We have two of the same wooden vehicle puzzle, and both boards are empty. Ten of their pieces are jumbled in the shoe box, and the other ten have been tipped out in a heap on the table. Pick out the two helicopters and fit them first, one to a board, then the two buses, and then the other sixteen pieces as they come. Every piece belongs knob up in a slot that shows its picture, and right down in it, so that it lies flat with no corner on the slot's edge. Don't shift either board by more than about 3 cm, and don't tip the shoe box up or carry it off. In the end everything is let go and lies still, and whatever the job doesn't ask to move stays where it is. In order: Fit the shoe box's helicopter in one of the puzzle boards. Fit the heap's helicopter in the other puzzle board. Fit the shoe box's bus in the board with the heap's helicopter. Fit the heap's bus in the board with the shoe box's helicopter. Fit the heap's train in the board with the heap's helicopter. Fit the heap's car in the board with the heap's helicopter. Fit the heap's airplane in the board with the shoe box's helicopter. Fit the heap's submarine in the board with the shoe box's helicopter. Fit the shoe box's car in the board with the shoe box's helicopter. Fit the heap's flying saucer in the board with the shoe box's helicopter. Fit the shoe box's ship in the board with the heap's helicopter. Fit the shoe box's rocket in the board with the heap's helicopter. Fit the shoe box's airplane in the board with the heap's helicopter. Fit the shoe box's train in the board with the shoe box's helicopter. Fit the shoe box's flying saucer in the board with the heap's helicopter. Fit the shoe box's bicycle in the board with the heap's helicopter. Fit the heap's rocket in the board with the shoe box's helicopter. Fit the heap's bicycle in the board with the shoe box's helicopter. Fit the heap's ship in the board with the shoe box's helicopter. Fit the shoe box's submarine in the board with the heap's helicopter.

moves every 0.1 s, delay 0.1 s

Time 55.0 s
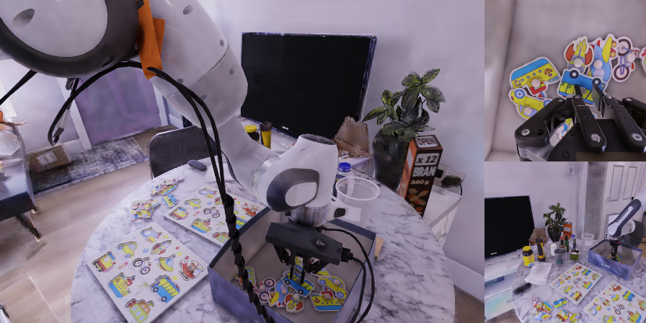C529 R523644359490599488410496542023e453499326

R502511500
R503508501
R504507501
R504506501
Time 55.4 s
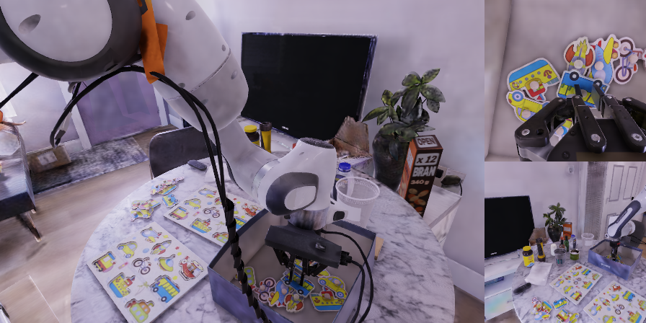C529 R523646359490599488410496542023e454500326

R504506501
R504505501
R504505502
R504504502500500500478
R504503502500500500478
R503501502500500500480
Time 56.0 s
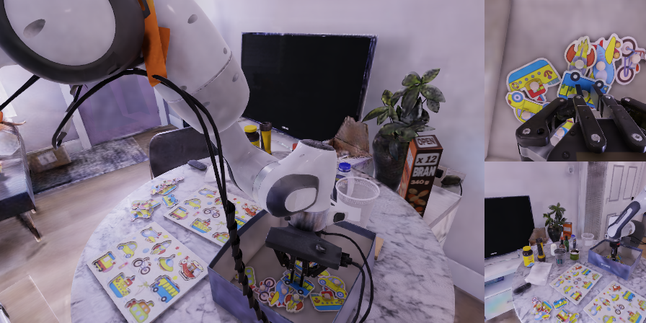C529 R523647359490599488410496542020e454500326

R501500501500500500489
R501482502500500500489
R501465502500500501489
R494431500
